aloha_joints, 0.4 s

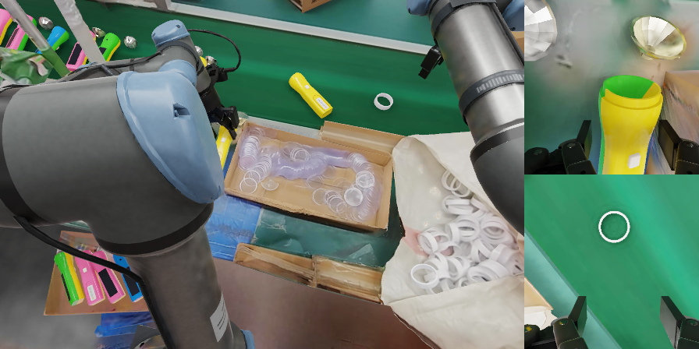R joints -80 -137 -47 -87 90 -47, 812 -250 179, 0 0 -100, 82 -57 0, 64. L joints -69 -122 -95 -70 76 23, 590 263 29, -18 -34 -92, 2 -94 34, 59. Camera 147 68 768, 42 8 -90, 20 -98 1
[-1.199, -2.128, -1.661, -1.222, 1.323, 0.399, 0.68, -1.398, -2.390, -0.815, -1.513, 1.578, -0.812, 0.73]

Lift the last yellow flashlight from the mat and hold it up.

[-1.202, -2.131, -1.671, -1.207, 1.321, 0.395, 0.11, -1.398, -2.390, -0.815, -1.513, 1.578, -0.812, 0.74]
